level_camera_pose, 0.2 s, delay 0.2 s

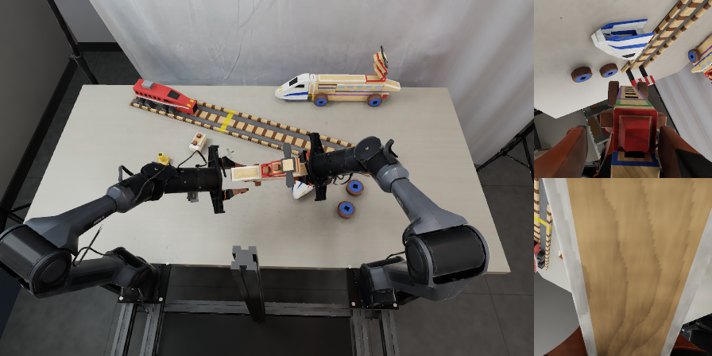R 63 715 436, -67 70 27, 8 43 -90, 31. L -78 712 413, 80 52 32, -10 -41 91, 50. Camera 903, -1 86 50, 100 2 0
R516679359433570527508543410031 L481678353580552532490459591050

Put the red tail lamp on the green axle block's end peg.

R515679358432569524510541409018 L470677352574558533502448586052
